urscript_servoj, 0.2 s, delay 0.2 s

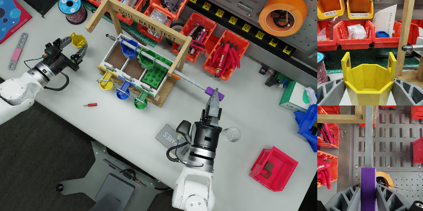R joints -23 -34 25 -98 -16 24 7, 693 -183 290, 97 24 0, 0 0 100, 18. L joints -16 -33 52 -78 -109 -25 0, 694 350 100, 96 -19 -22, -20 -98 -1, 49. Camera 488 -102 921, 16 8 -98, 47 -88 0
servoj([-0.3932, -0.5924, 0.4313, -1.7116, -0.2828, 0.4226, 0.1217]) # right
rq_move(199) # right
servoj([-0.2737, -0.5793, 0.9116, -1.3632, -1.9005, -0.4276, 0.0054]) # left
rq_move(100) # left

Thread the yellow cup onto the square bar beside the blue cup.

servoj([-0.3964, -0.5843, 0.4348, -1.7081, -0.2798, 0.4219, 0.1174]) # right
rq_move(255) # right
servoj([-0.6132, -0.4730, 0.9411, -1.8421, -1.8231, -0.2720, 0.4149]) # left
rq_move(143) # left
